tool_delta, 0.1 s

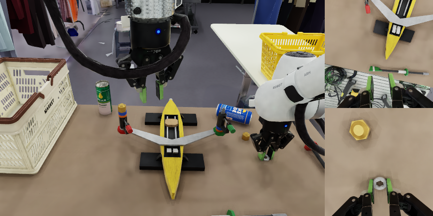R 344 570 579, 0 100 -1, 99 0 15, 27. L -21 277 465, 0 100 0, 93 0 38, 31. Camera 585, 1 56 83, 100 -2 0

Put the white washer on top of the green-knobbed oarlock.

R501500480500500500474 L500500500500500500501
